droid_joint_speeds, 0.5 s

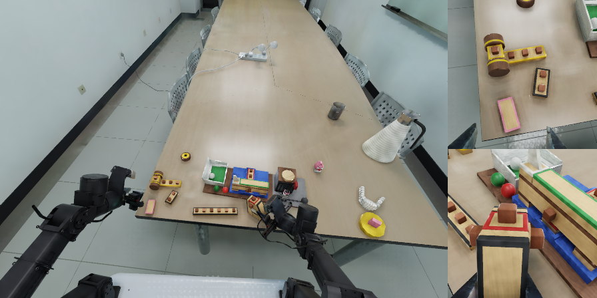R joints -11 66 20 7 -49 -34, 284 -228 82, 63 64 -43, 72 -70 1, 31. L joints -9 55 54 -42 6 5, 283 241 200, 69 -21 -69, -28 -96 2, 51. Camera -64 -69 820, 67 0 -74, 2 -100 2

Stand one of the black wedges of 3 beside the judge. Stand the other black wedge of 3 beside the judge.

[-0.01, 0.14, -0.07, 0.21, -0.01, -0.01, 1.00, -0.01, -0.02, 0.05, -0.14, -0.07, 0.00, 0.41]
